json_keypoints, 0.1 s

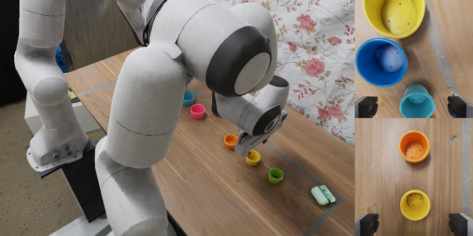R 477 -248 90, 0 0 -100, 100 1 0, 77. L 521 204 96, -7 -20 -98, 91 -42 2, 77. Camera -117 -556 837, 45 55 -70, 78 -63 0
{"right": {"points": [476.7, -248.0, 209.7, 428.1, -247.9, 89.7, 525.5, -247.2, 89.8]}, "left": {"points": [530.2, 228.4, 213.2, 565.4, 183.9, 96.9, 477.5, 224.1, 95.1]}}

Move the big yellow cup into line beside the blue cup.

{"right": {"points": [476.8, -248.1, 209.7, 427.8, -247.8, 89.7, 525.8, -247.3, 89.7]}, "left": {"points": [519.5, 261.2, 218.5, 556.6, 227.8, 98.9, 469.1, 271.7, 99.6]}}
